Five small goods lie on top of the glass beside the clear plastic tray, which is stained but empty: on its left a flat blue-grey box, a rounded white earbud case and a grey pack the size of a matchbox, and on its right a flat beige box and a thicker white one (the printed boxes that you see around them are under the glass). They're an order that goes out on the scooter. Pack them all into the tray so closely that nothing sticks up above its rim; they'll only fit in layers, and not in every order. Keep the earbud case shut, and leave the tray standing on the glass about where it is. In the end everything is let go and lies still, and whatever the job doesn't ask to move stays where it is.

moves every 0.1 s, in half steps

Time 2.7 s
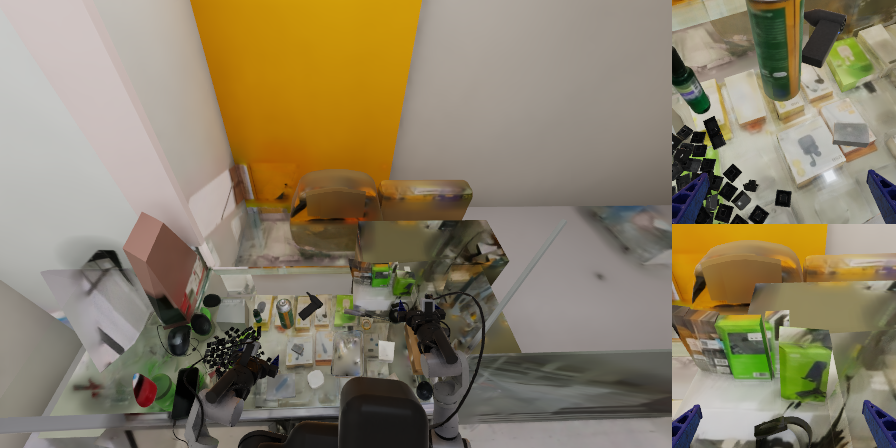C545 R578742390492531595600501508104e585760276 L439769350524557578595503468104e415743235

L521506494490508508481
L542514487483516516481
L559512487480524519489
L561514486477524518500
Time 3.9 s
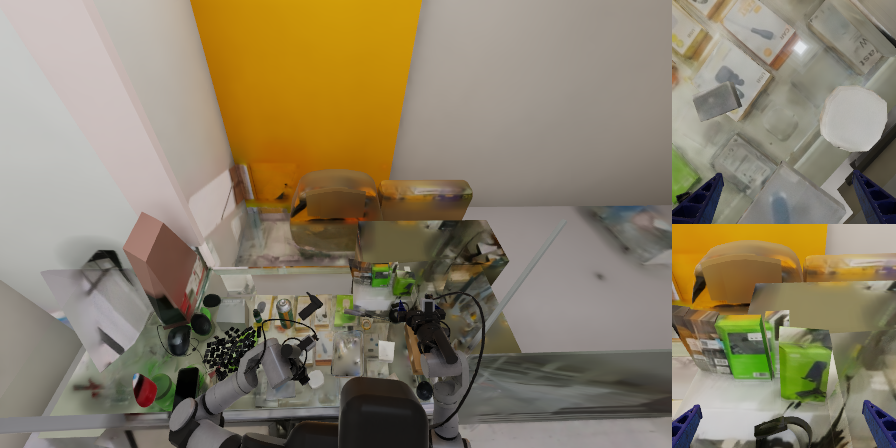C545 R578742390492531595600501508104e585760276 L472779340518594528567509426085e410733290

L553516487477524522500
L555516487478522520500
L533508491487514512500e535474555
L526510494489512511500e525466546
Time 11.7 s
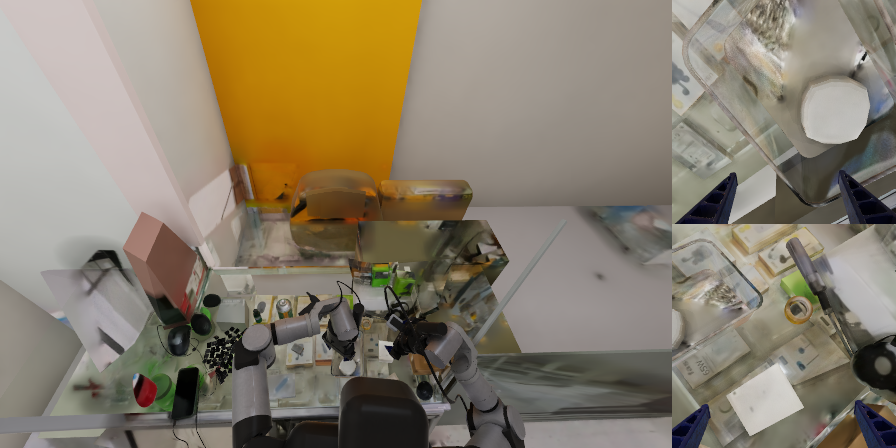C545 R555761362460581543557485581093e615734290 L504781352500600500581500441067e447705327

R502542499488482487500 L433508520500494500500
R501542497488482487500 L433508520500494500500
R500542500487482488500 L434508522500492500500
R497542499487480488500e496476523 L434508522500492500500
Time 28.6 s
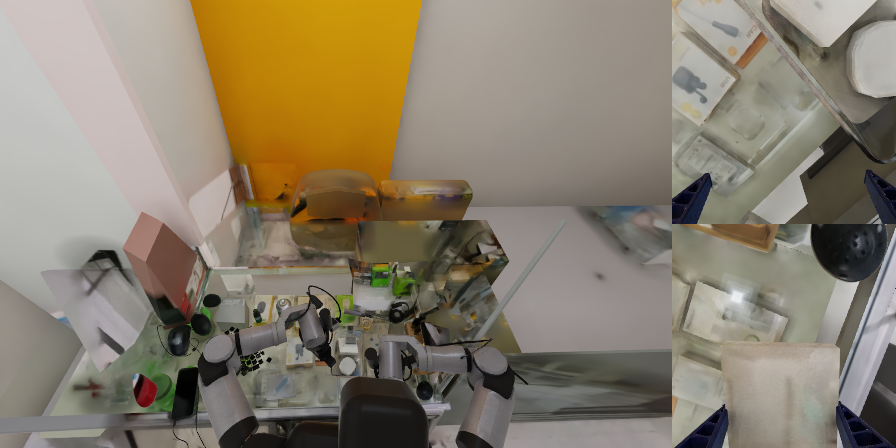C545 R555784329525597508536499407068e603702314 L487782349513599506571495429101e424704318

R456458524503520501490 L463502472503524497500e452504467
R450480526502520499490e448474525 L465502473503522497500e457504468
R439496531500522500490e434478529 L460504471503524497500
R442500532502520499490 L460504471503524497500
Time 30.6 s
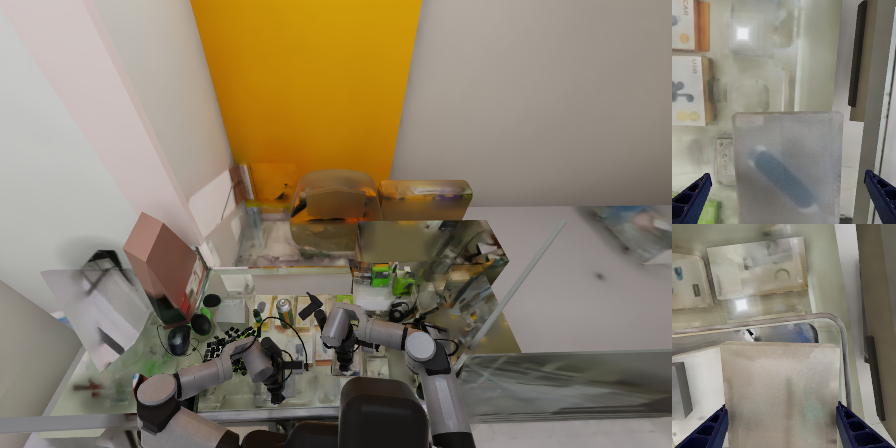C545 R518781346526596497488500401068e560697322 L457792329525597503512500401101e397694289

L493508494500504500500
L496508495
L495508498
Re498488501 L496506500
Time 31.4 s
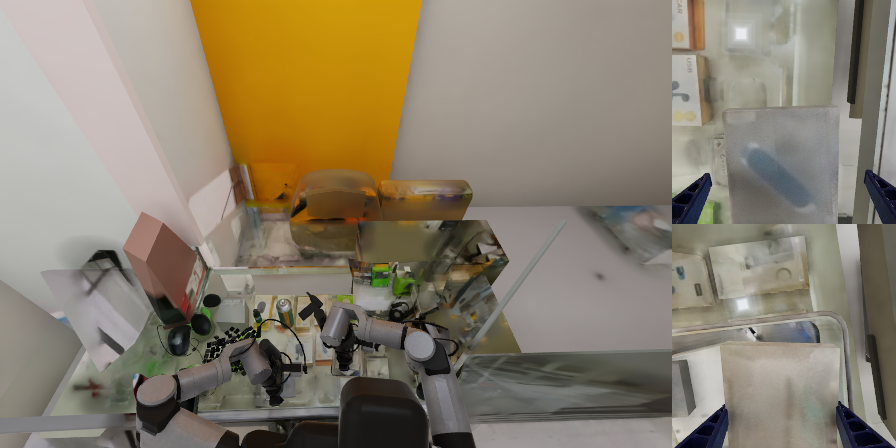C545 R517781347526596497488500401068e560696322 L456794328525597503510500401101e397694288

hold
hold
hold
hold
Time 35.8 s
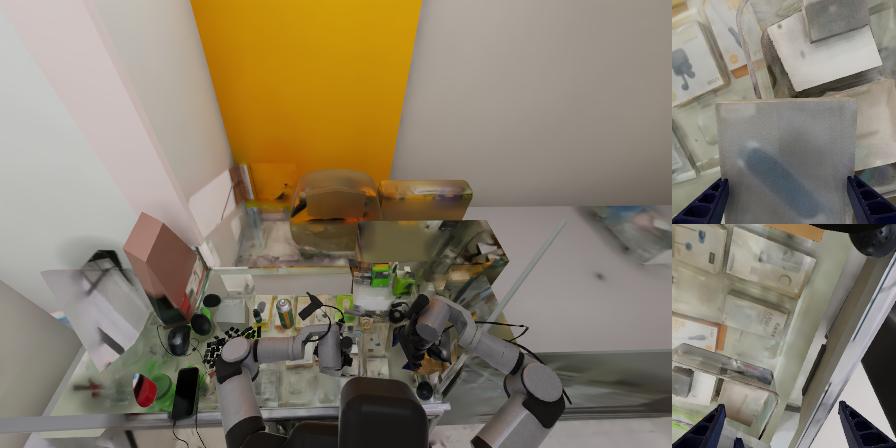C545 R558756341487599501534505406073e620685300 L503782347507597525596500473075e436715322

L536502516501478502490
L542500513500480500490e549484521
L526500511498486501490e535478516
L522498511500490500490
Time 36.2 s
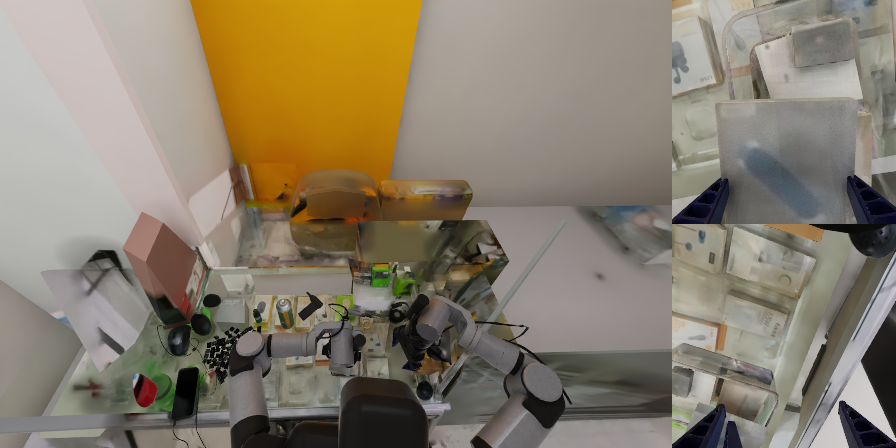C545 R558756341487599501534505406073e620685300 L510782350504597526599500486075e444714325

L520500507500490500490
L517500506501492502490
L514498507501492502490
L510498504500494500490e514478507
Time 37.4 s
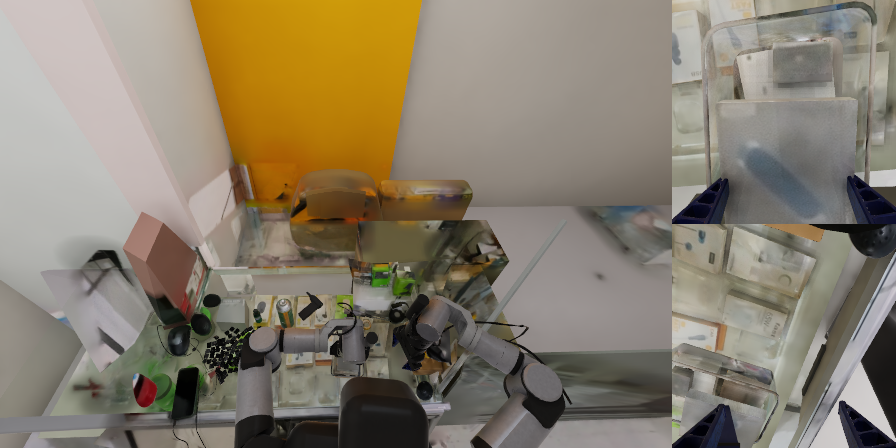C545 R558756341487599501534505406073e620685300 L516782352500597526600500497075e452710327

hold
hold
L499522498
L499544496
L499548492
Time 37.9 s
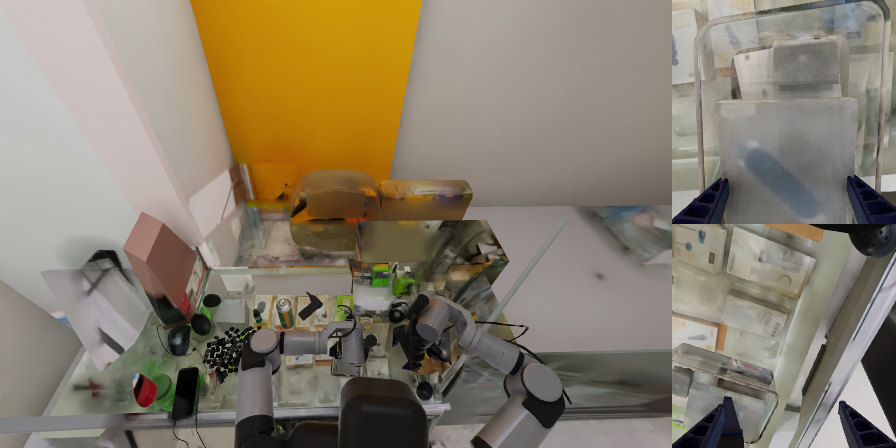C545 R558756341487599501534505406073e620685300 L515787352500597526600500497075e452712327

L500538496
L501520497500502500515
L501508497500502500515
L501502497500502500510
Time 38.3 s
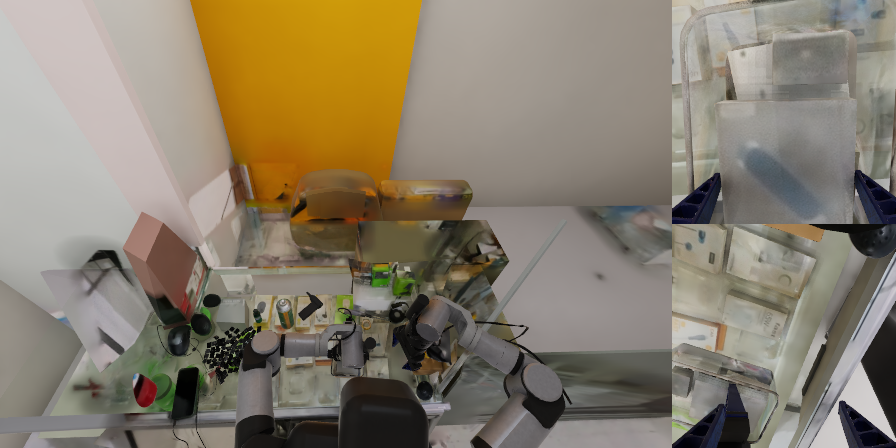C545 R558756341487599501534505406073e620685300 L515791352500597526600501497088e452714326

L501502497
L503502497
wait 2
L501480497
L499462498
L472438500492502486500
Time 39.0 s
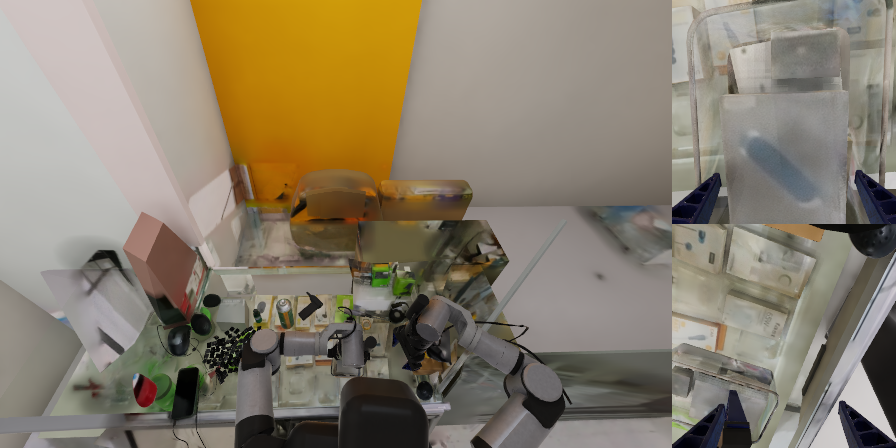C545 R558756341487599501534505406073e620685300 L515786351503597524600499495088e449712326

L447426496483504473500
L422430499487502479500
L413438494496500489500
L426450493
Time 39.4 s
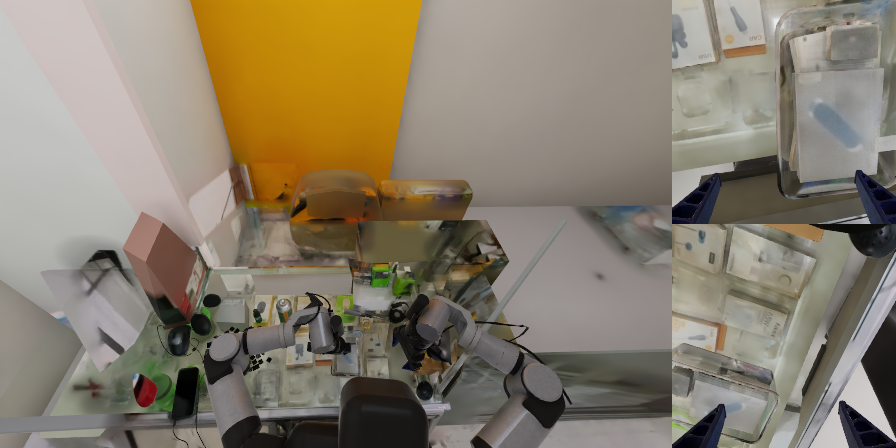C545 R558756341487599501534505406073e620685300 L499772350514598517599486495088e429705321

L440460496
L469480497e475496486
L489494500e494506496
hold
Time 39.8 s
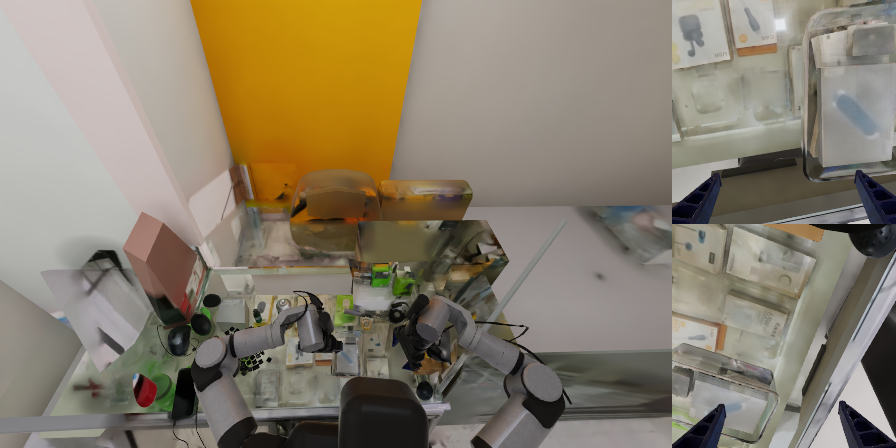C545 R558756341487599501534505406073e620685300 L493769349515597517599486495088e423703318

hold
hold
hold
hold
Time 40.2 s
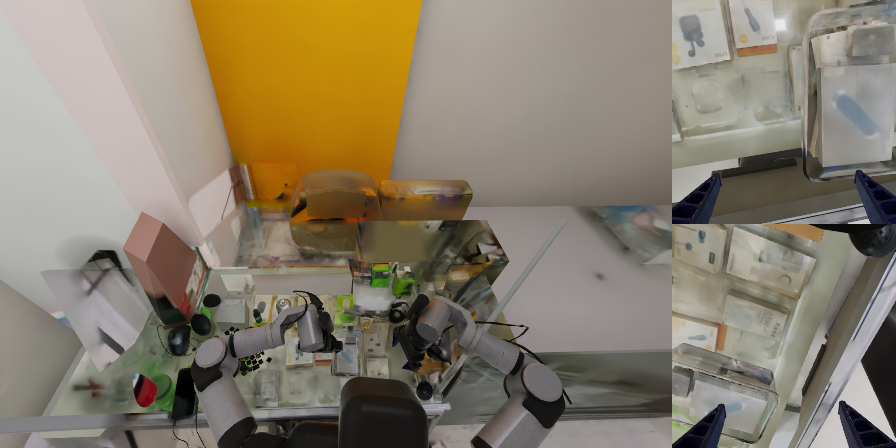C545 R558756341487599501534505406073e620685300 L493768349515597517599486495088e423703318

hold
hold
hold
hold
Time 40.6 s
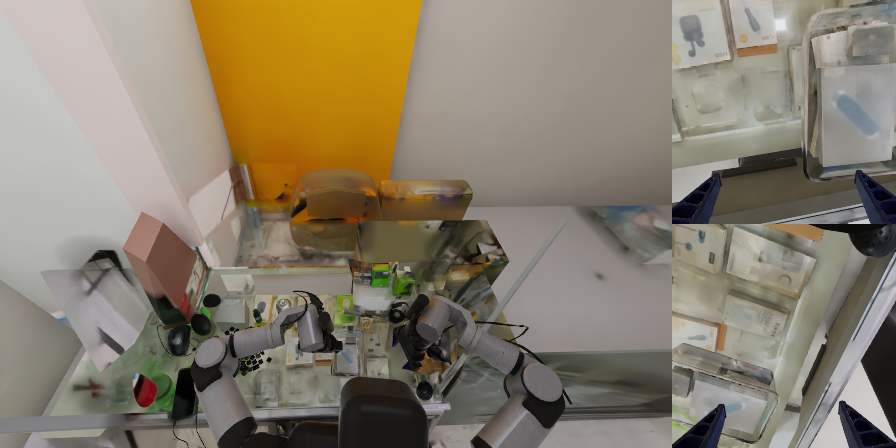C545 R558756341487599501534505406073e620685300 L493768349515597517599486495088e423703318

hold
hold
hold
hold
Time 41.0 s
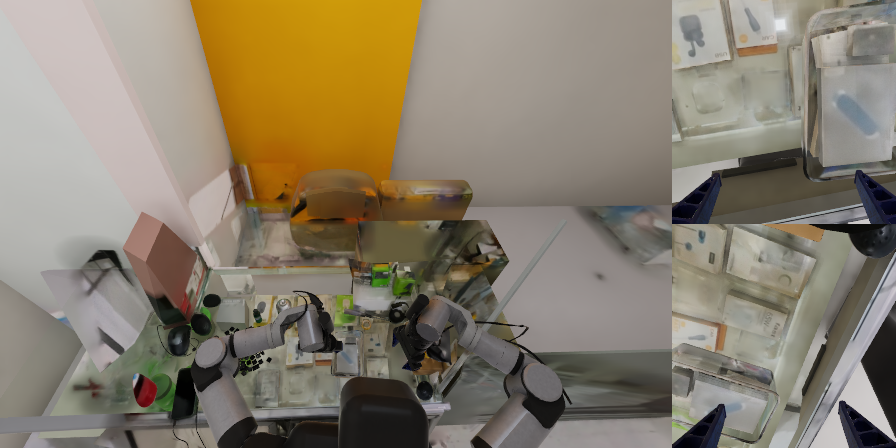C545 R558756341487599501534505406073e620685300 L493768349515597517599486495088e423703318

done
